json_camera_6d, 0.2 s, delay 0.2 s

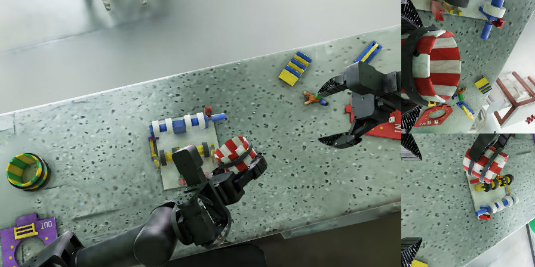R 268 -34 860, -57 21 79, 9 -95 32, 105. L 106 68 906, 47 -41 78, 74 -30 -60, 95. Camera 1018, 0 -31 -95
{"right": {"position": [0.268, -0.034, 0.860], "rotation": [-0.819, -0.247, -0.518, 0.085, -0.945, 0.316], "gripper": 0.105}, "left": {"position": [0.106, 0.068, 0.906], "rotation": [-0.480, -0.862, -0.162, 0.739, -0.297, -0.605], "gripper": 0.095}}

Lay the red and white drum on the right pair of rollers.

{"right": {"position": [0.268, -0.034, 0.860], "rotation": [-0.819, -0.247, -0.518, 0.086, -0.945, 0.315], "gripper": 0.105}, "left": {"position": [0.088, 0.048, 0.911], "rotation": [-0.659, -0.752, -0.009, 0.652, -0.565, -0.506], "gripper": 0.055}}
